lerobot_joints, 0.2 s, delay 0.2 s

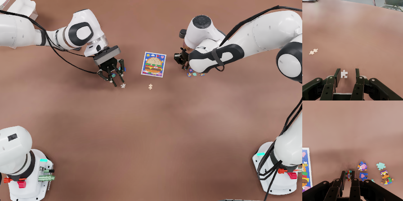R joints 13 29 23 -123 -15 151 55, 452 -171 26, 0 6 -100, -15 -99 -6, 17. L joints 20 61 -54 -107 7 119 116, 375 151 36, -66 -39 -64, -52 85 2, 32. Camera -187 17 1302, 34 -1 -94, -3 -100 0
{"right_j1.pos": 12.8, "right_j2.pos": 29.3, "right_j3.pos": 22.7, "right_j4.pos": -122.6, "right_j5.pos": -14.6, "right_j6.pos": 150.7, "right_j7.pos": 54.9, "right_grip.pos": 20, "left_j1.pos": 20.0, "left_j2.pos": 61.5, "left_j3.pos": -54.0, "left_j4.pos": -106.9, "left_j5.pos": 6.7, "left_j6.pos": 119.3, "left_j7.pos": 116.5, "left_grip.pos": 38}

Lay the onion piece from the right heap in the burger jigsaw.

{"right_j1.pos": 12.8, "right_j2.pos": 29.3, "right_j3.pos": 22.7, "right_j4.pos": -122.6, "right_j5.pos": -14.6, "right_j6.pos": 150.7, "right_j7.pos": 54.9, "right_grip.pos": 20, "left_j1.pos": 19.4, "left_j2.pos": 69.2, "left_j3.pos": -54.6, "left_j4.pos": -100.7, "left_j5.pos": 5.2, "left_j6.pos": 115.1, "left_j7.pos": 118.8, "left_grip.pos": 38}
